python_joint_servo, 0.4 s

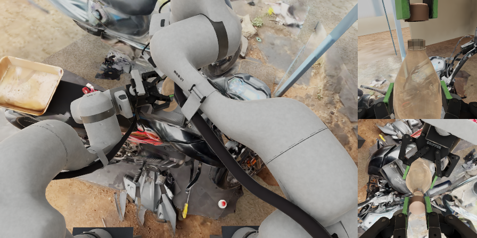R joints 56 1 -28 -90 4 97 -104, 518 -16 1279, 7 9 -99, 73 67 11, 29. L joints -43 -2 32 -138 -111 114 148, 531 -7 1167, 34 -94 -5, -94 -33 -10, 73. Camera 72 1 1928, 40 -3 -92, -1 -100 2
right.servo_j([0.969, 0.023, -0.496, -1.578, 0.063, 1.696, -1.816])
right.gripper.move(0.029)
left.servo_j([-0.753, -0.036, 0.553, -2.410, -1.942, 1.995, 2.588])
left.gripper.move(0.073)

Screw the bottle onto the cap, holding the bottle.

right.servo_j([0.970, 0.017, -0.495, -1.597, 0.060, 1.716, -1.826])
right.gripper.move(0.000)
left.servo_j([-0.755, -0.035, 0.549, -2.415, -1.939, 2.005, 2.588])
left.gripper.move(0.033)
